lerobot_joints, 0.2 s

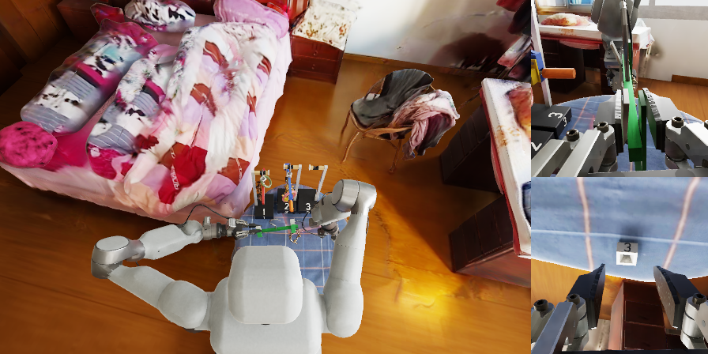R joints 49 78 -144 96 67 -32 -23, 405 -366 63, -3 -47 -88, 100 4 -5, 43. L joints -20 -26 95 -103 -76 -33 41, 367 39 274, 10 -99 -11, -99 -11 10, 17. Camera -100 -13 1442, 53 2 -84, 2 -100 -1
{"right_j1.pos": 49.1, "right_j2.pos": 77.9, "right_j3.pos": -144.0, "right_j4.pos": 95.5, "right_j5.pos": 67.2, "right_j6.pos": -31.6, "right_j7.pos": -23.0, "right_grip.pos": 43, "left_j1.pos": -19.9, "left_j2.pos": -25.9, "left_j3.pos": 94.6, "left_j4.pos": -102.7, "left_j5.pos": -75.6, "left_j6.pos": -33.3, "left_j7.pos": 40.5, "left_grip.pos": 17}

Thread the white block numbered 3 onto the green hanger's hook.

{"right_j1.pos": 46.3, "right_j2.pos": 77.3, "right_j3.pos": -144.6, "right_j4.pos": 94.0, "right_j5.pos": 66.7, "right_j6.pos": -31.4, "right_j7.pos": -21.3, "right_grip.pos": 44, "left_j1.pos": -19.9, "left_j2.pos": -25.9, "left_j3.pos": 94.6, "left_j4.pos": -102.7, "left_j5.pos": -75.6, "left_j6.pos": -33.3, "left_j7.pos": 40.5, "left_grip.pos": 0}
